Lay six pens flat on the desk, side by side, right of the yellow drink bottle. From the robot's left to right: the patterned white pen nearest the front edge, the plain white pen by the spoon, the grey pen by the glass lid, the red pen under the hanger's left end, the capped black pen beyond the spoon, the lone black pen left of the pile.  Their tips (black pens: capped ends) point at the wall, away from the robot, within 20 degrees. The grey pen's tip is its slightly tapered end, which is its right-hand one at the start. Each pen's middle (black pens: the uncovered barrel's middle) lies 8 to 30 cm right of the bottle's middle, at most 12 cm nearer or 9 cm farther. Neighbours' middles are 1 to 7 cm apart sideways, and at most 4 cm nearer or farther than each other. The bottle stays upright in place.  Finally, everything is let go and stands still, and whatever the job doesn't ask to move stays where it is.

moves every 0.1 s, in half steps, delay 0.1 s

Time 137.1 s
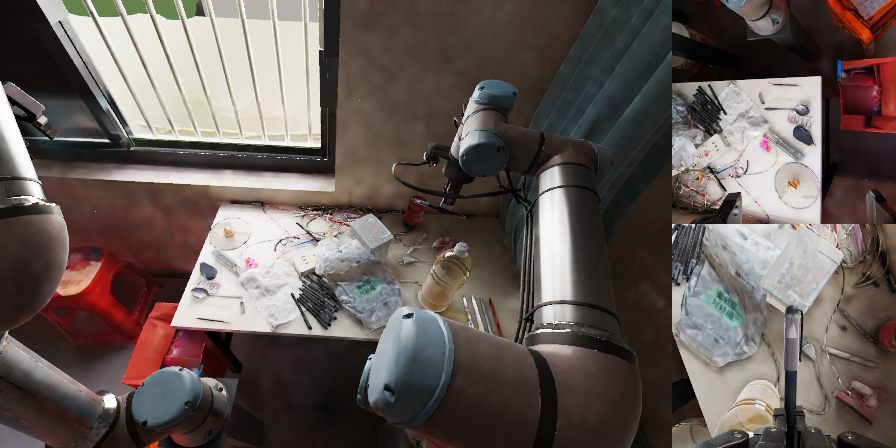C550 R579642381501600500549500587008 L353594380534594503406534505087

R624500374500626500493
R606502380500618500493
R588506387500610500493
R574506397500600500493
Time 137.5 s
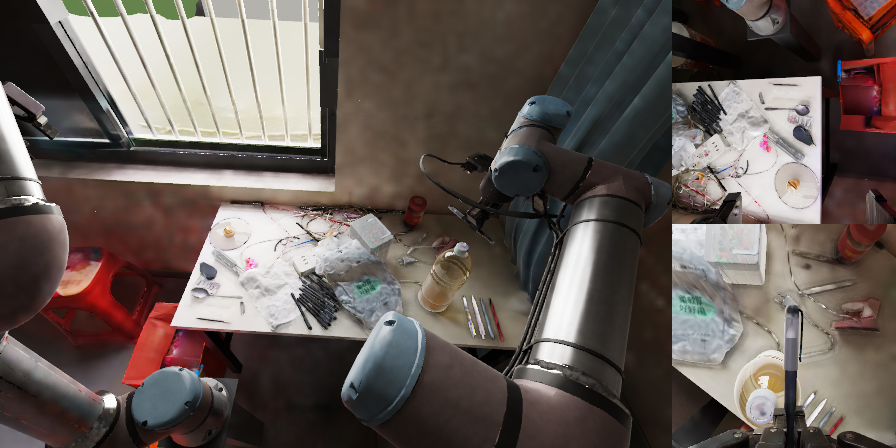C550 R595641366500600500587500550008 L353594380534594503406534505087

R561508407500590500493
R549508419500578500493
R539508433500564500493
R529506448500550500493
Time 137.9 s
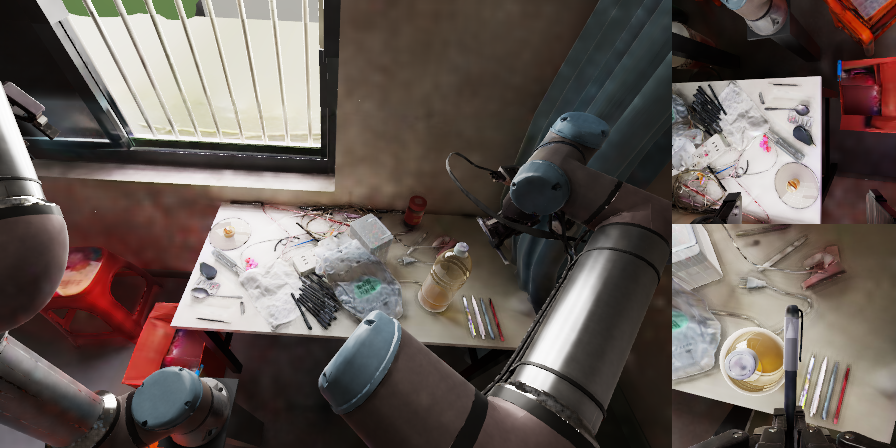C550 R602642354500600500599500513008 L353594380534594503406534505087

R519504462500536500493
R512504476500522500493
R508502486500514500493
R504502494500508500493
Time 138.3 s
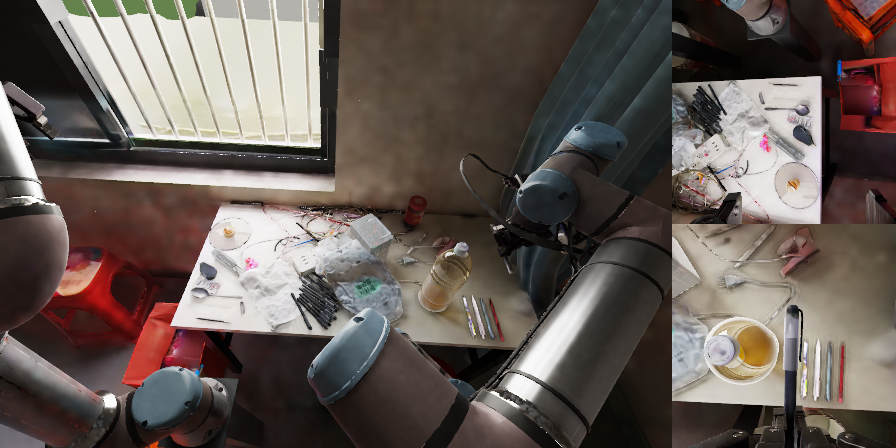C550 R605643349500600500600500496008 L353594380534594503406534505087

hold
hold
hold
hold
